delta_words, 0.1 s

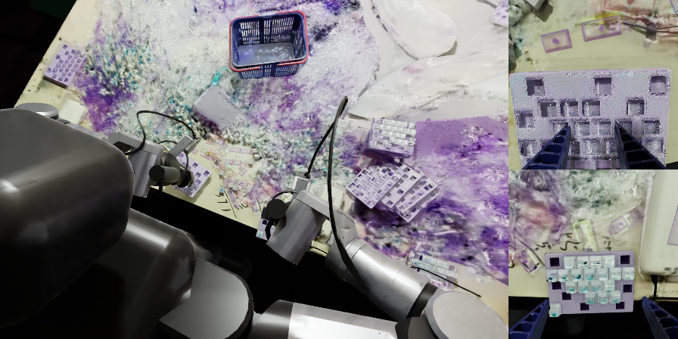R 94 810 45, 5 98 16, 95 0 -30, 86. L -222 895 190, 13 97 19, 82 0 -57, 41. Camera 925, 0 98 22, 100 0 0

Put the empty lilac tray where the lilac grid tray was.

R right 0 tipaway 0 open 1 L down 6 tipaway 0 close 11
